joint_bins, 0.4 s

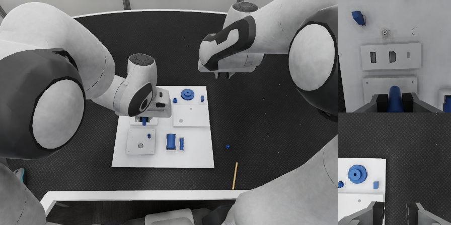R joints -3 8 0 -137 0 145 51, 501 -270 171, 0 0 -100, -15 -99 0, 25. L joints -18 15 -9 -142 7 148 21, 398 48 89, -12 8 -99, -15 -99 -6, 15. Camera -11 13 809, 51 -8 -86, -14 -99 0

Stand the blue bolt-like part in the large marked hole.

128 128 128 128 128 128 128 86 127 114 126 104 125 133 129 0
